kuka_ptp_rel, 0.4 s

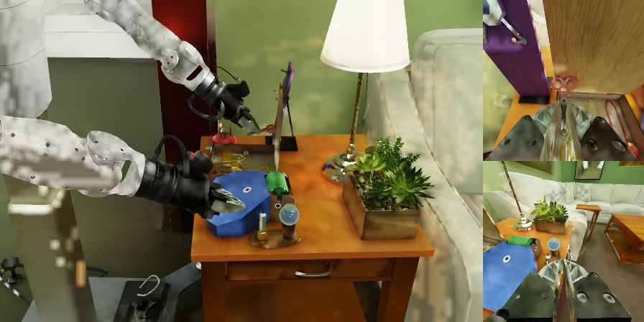R joints -67 -27 20 -101 61 -7 -24, 497 -193 136, 84 26 -47, 29 -96 -1, 7. L joints 60 -36 -24 -91 -81 10 35, 535 272 97, 73 2 -68, 3 -100 0, 10. Camera 527 -976 681, -2 87 -49, 100 3 0

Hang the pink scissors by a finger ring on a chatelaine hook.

R: GRIP(6.8)
L: PTP_REL {A1 12.44, A2 3.73, A3 -3.07, A4 2.13, A5 17.29, A6 -29.56, A7 -3.60}
L: GRIP(0.0)
